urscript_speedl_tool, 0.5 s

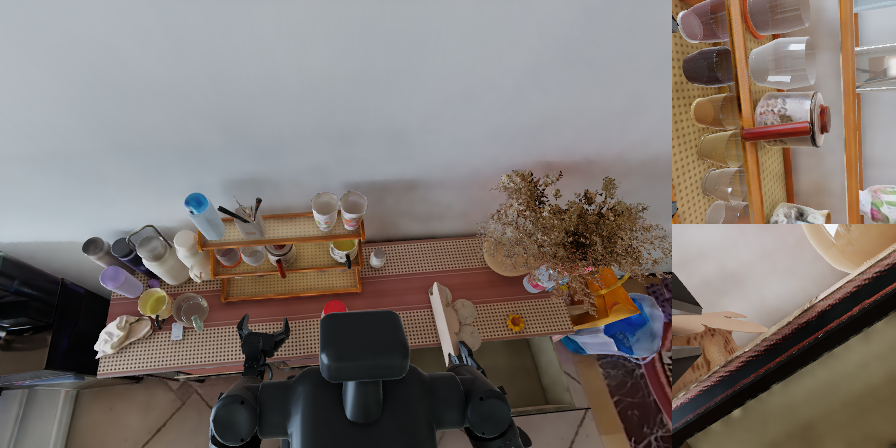R 413 1221 161, -19 14 97, -53 82 -22, 24. L -191 1081 237, 8 29 95, 100 2 -9, 107. Camera 1490, 1 90 44, 100 -1 0

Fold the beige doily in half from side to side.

speedl(in_tool([0.001, -0.002, 0.025, 0.00, 0.02, 0.02]), a=5) # right
rq_move(203) # right
speedl(in_tool([0.000, 0.000, 0.000, 0.00, 0.00, 0.00]), a=5) # left
rq_move(0) # left
